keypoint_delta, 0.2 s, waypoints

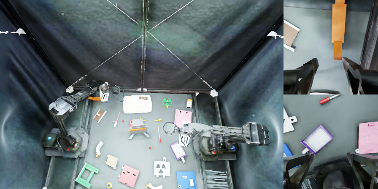R 282 1088 229, 2 100 -2, 29 1 96, 65. L -256 1192 556, 1 100 1, -6 0 100, 44. Camera 1254, 2 90 44, 100 -2 0

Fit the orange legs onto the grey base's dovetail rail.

R500497501497499502496499503 L499495516498501494495500503
